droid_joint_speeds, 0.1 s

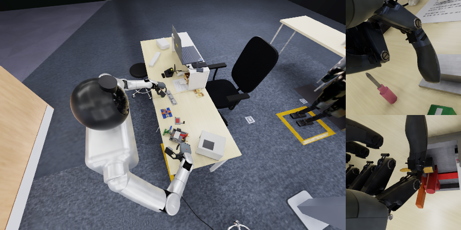R joints -42 -34 67 -82 30 26 -29, 322 -159 71, -31 13 -94, 40 92 0, 38, tips 22 90 51, 6 152 133, -22 87 78, -43 102 82, -63 120 75. L joints -12 38 -11 -74 -37 -25 7, 405 483 52, -2 -3 -100, -97 -22 2, 62, tips 20 -57 57, 17 -157 142, -18 -101 59, -38 -117 63, -56 -130 67. Camera 177 -462 1081, 19 52 -83, 94 -34 0

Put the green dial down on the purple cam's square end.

[0.00, 0.00, 0.00, 0.00, 0.00, 0.00, 0.00, 0.61, 0.000, 0.000, 0.000, 0.000, 0.000, 0.000, 0.000, 0.000, 0.000, 0.000, 0.000, 0.000, 0.000, 0.000, 0.000, -0.03, -0.01, -0.07, 0.14, -0.10, 0.18, -0.16, 0.32, 0.000, 0.000, 0.000, 0.000, 0.000, 0.000, 0.000, 0.000, 0.000, 0.000, 0.000, 0.000, 0.000, 0.000, 0.000]
